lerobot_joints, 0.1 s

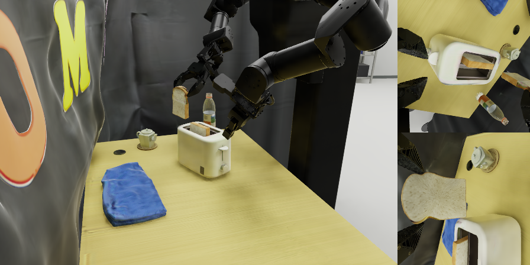R joints 23 -80 30 -141 121 -7 38, 319 -196 266, 71 28 -64, -39 92 -4, 89. L joints -28 75 -71 -131 60 33 -12, 195 102 196, -2 -67 -75, -83 -41 39, 37. Camera 613 1130 618, -26 -90 -36, -96 28 0
{"right_j1.pos": 23.1, "right_j2.pos": -80.3, "right_j3.pos": 30.4, "right_j4.pos": -141.5, "right_j5.pos": 121.3, "right_j6.pos": -7.2, "right_j7.pos": 38.1, "right_grip.pos": 94, "left_j1.pos": -28.0, "left_j2.pos": 75.0, "left_j3.pos": -71.0, "left_j4.pos": -130.6, "left_j5.pos": 59.9, "left_j6.pos": 33.1, "left_j7.pos": -11.7, "left_grip.pos": 39}

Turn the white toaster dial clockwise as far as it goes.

{"right_j1.pos": 21.9, "right_j2.pos": -72.4, "right_j3.pos": 34.1, "right_j4.pos": -145.5, "right_j5.pos": 125.8, "right_j6.pos": -14.4, "right_j7.pos": 42.6, "right_grip.pos": 92, "left_j1.pos": -22.7, "left_j2.pos": 72.0, "left_j3.pos": -73.9, "left_j4.pos": -112.9, "left_j5.pos": 59.0, "left_j6.pos": 19.0, "left_j7.pos": -27.0, "left_grip.pos": 47}
